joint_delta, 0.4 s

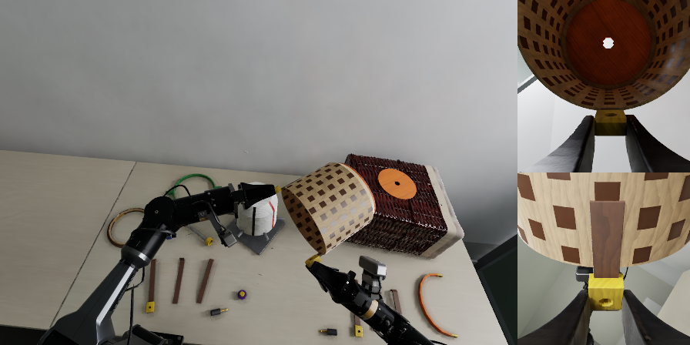R joints 38 46 -17 -32 -54 96, 133 -86 393, 38 83 41, 54 16 -83, 22. L joints -20 71 -70 89 -51 30, 249 26 490, 32 -95 4, 53 15 -83, 22. Camera -111 36 962, 66 2 -75, 6 -100 3

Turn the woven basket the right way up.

R495498501494497504513 L500500500501500500478
